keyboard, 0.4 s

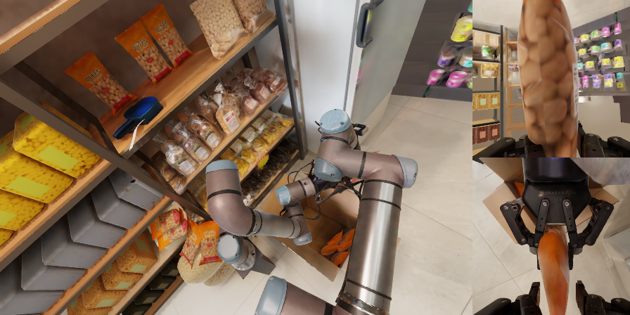R 223 755 409, 32 95 6, -25 2 97, 44. L 215 818 405, 96 9 27, -26 -3 96, 39. Camera 1805, -28 78 56, 94 34 0

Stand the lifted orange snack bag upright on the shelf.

R> r60 x1 L> x1
